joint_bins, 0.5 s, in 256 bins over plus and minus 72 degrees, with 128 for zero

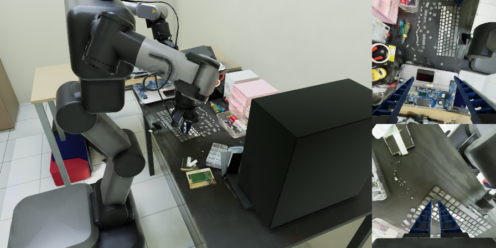R joints -67 -43 88 -106 119 -70 -51, 274 -84 38, 0 0 -100, -73 68 0, 14. L joints -25 80 -24 -120 -91 -72 -54, 308 253 195, 8 -31 -95, -97 -26 0, 101. Camera -76 -990 774, 30 76 -58, 93 -36 0

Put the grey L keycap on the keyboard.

116 145 138 144 119 135 59 28 128 128 128 128 128 128 128 255
